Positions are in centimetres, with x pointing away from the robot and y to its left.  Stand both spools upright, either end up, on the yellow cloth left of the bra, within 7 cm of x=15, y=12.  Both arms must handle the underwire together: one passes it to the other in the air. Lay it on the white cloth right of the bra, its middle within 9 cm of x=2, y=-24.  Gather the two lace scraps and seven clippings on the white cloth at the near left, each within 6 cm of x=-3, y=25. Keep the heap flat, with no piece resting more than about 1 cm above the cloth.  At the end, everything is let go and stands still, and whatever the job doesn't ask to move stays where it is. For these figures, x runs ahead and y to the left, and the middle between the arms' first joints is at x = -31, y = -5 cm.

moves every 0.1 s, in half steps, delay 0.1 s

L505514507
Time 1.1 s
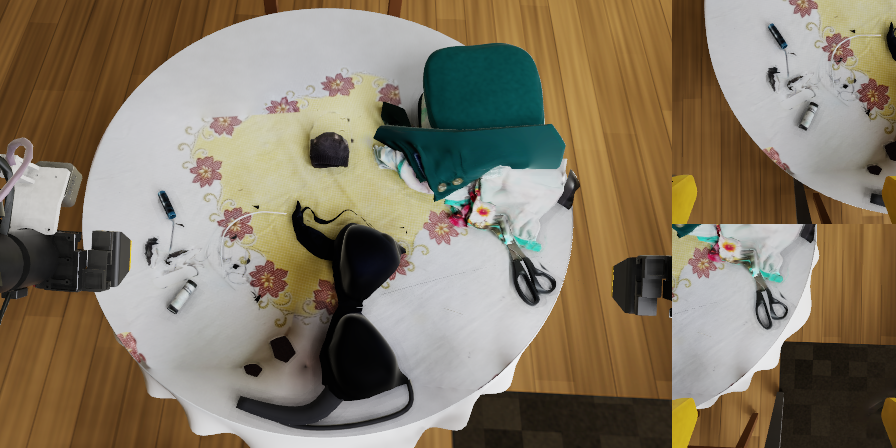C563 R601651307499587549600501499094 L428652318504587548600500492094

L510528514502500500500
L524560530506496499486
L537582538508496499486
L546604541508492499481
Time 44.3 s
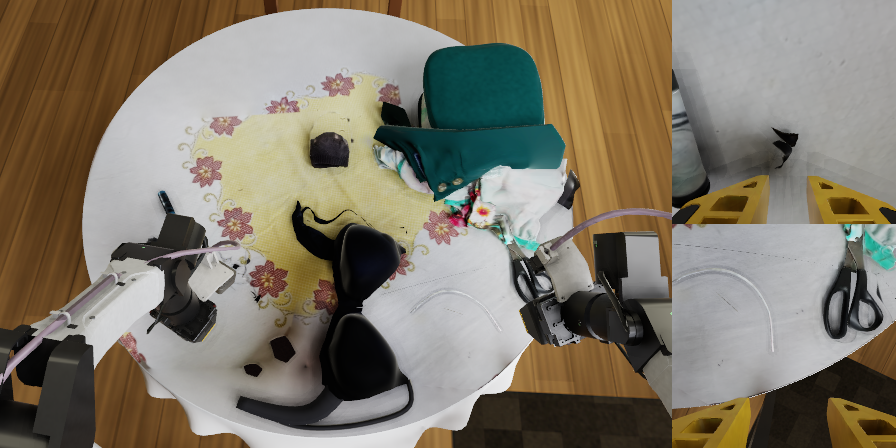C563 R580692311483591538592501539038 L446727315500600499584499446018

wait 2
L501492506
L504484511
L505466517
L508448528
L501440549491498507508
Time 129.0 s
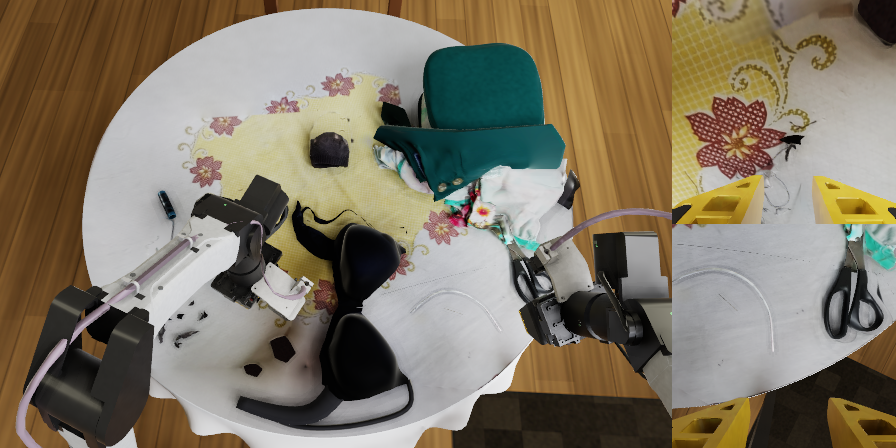C563 R580692311483591537592501539038 L471720329501600502444502417022

L478548497498526502500
L483546495496516501500
L487544492493508503500
L485544490493504503500
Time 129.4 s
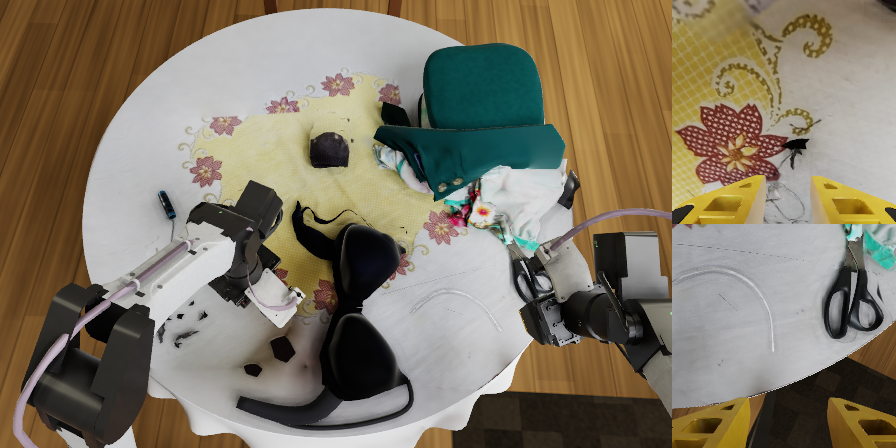C563 R580692311483591537592501539038 L471723330502600504435505424021

L485542490491502503500
L486542488491502505500
L485540490491500505500
L486540488489500504500
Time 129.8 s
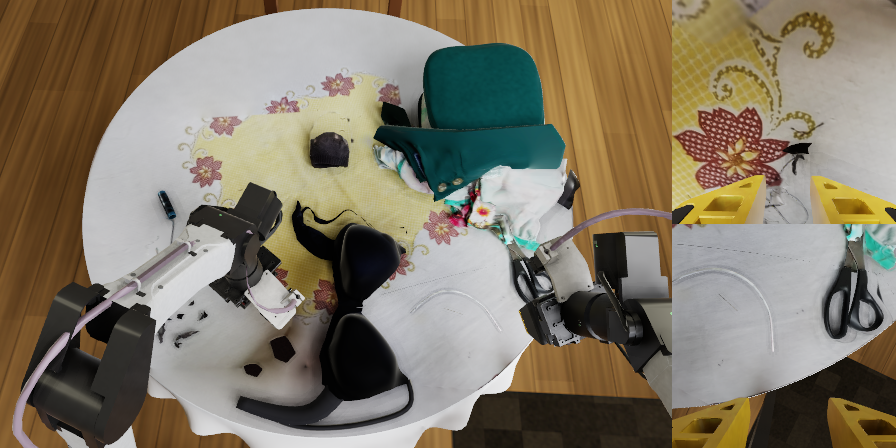C563 R580692311483591537592501539038 L471724330503600505434506425021

L484540487489500504500
L486542488489500504500
L486542488489500504495
L484542487489498504495
L484540487489498504495
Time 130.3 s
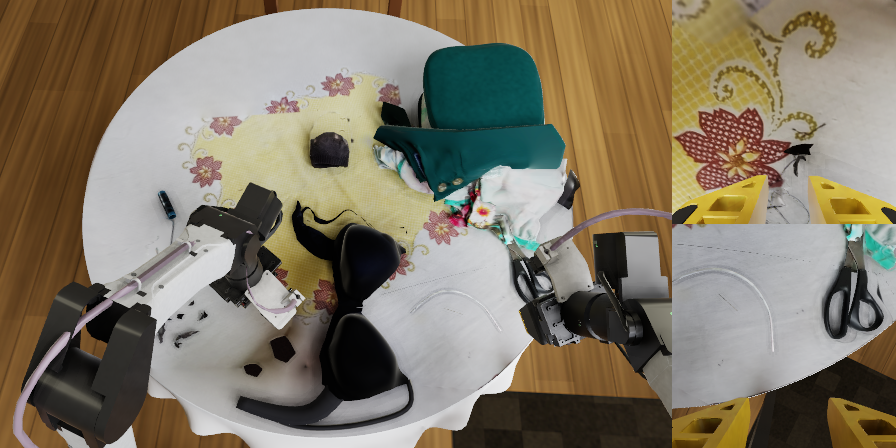C563 R580692311483591537592501539038 L471725330503600505434506425016

L484540487489498504495
L486538488489498504495
L488532488491500505495
L493516493495500503495
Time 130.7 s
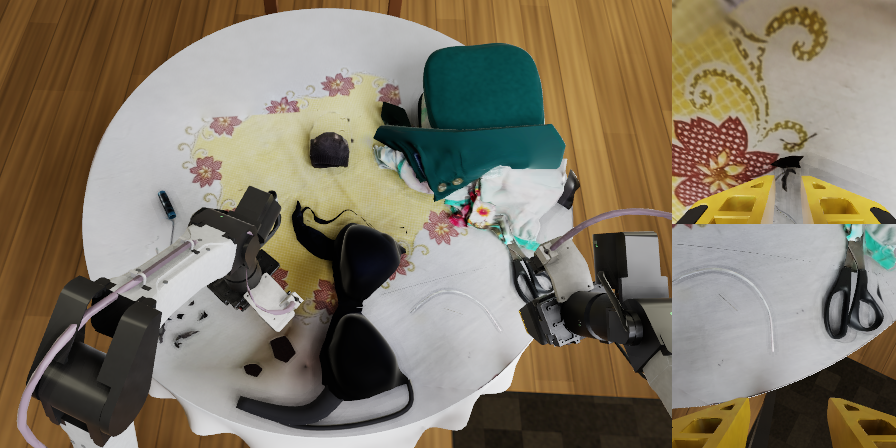C563 R580692311483591537592501539038 L469729329502600502435502424008

L496506497
L497506495
L497506495
L497506495
L497506495498500502495
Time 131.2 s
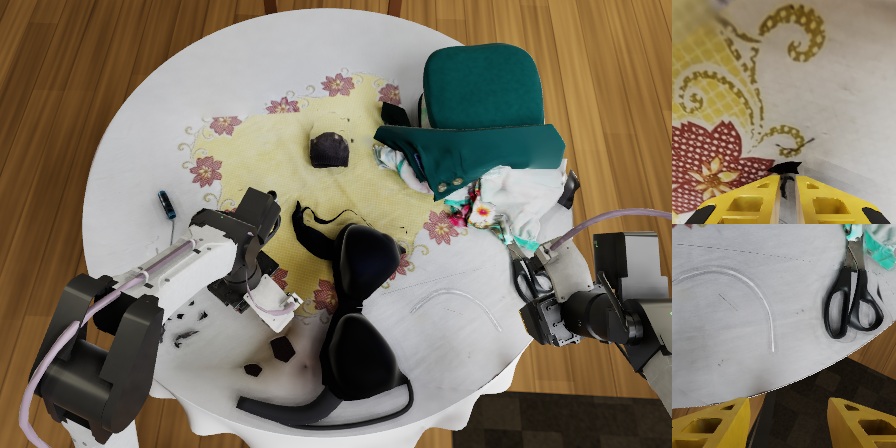C563 R580692311483591537592501539038 L469729329502600502435502424006

L497504495498500502495
L497504495498500502495
L497504495498500502495
L498498500500500502495
L500492502500500500508
L501486504
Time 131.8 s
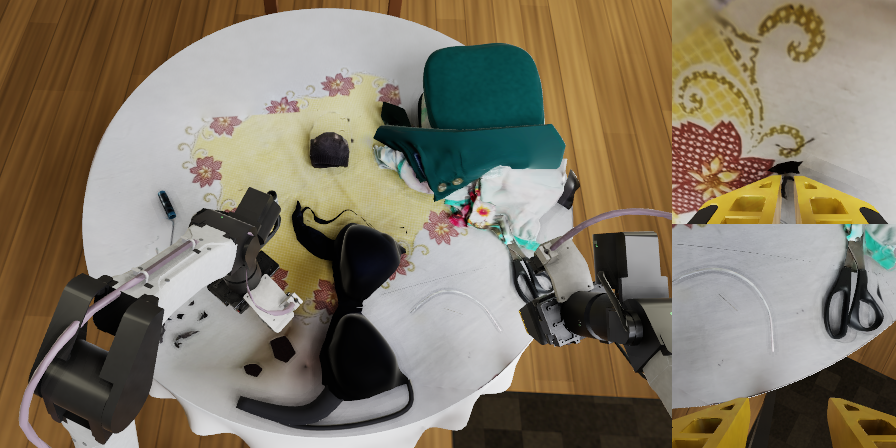C563 R580692311483591537592501539038 L469729329502600502435502424005

L501478504
L501466504
L503454509
L507448519507500497500
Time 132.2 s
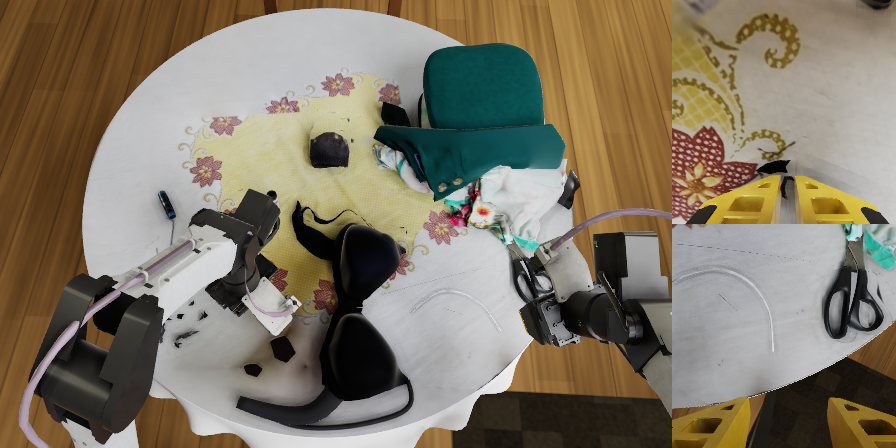C563 R580692311483591537592501539038 L468728326499600496435497424006

L512442530513500496500
L514448530513500494500
L512454530515500494500
L512456530515500494508
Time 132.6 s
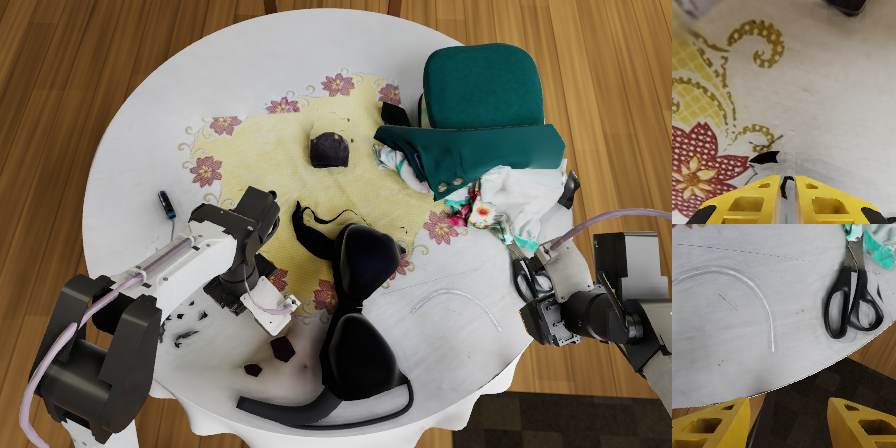C563 R580692311483591537592501539038 L468727326499600495435496424006

L512456528515500494500
L512456528515500494500
L512456528515500494500
L510460524513500494500
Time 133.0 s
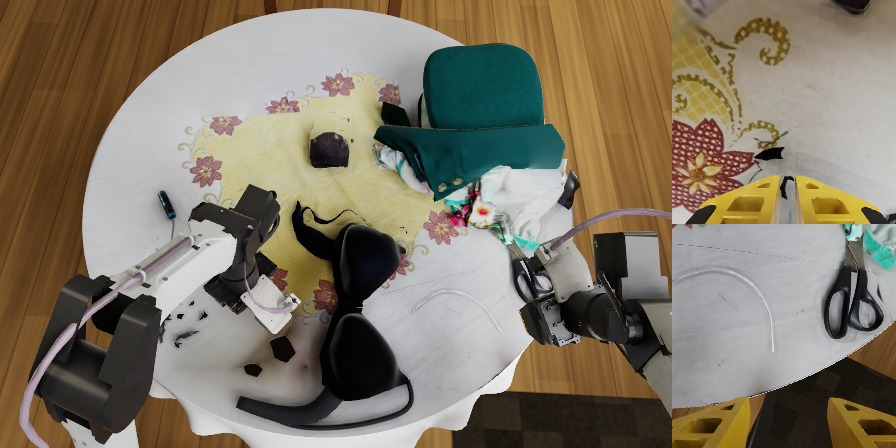C563 R580692311483591537592501539038 L468725328500600497435497424006

L507468517511500496500
L505480509507500497500
L502492502
hold
